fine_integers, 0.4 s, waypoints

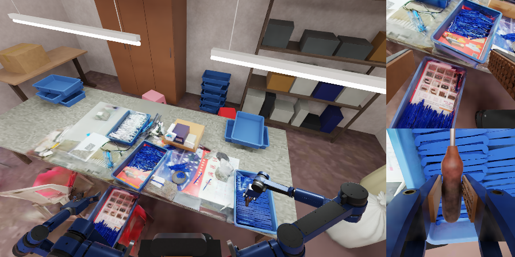R 359 -443 136, 1 0 -100, -32 -95 0, 22. L 315 521 337, 77 -7 -64, -1 -99 11, 75. Camera -105 -18 1298, 71 -3 -71, -1 -100 3
35943,-44346,13576,-30999,5090,-87,2224,31467,52148,33657,27530,616,12917,7509

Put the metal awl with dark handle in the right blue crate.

35646,-45058,13780,-30969,5258,-103,0,31454,52148,33637,27540,623,12896,7509
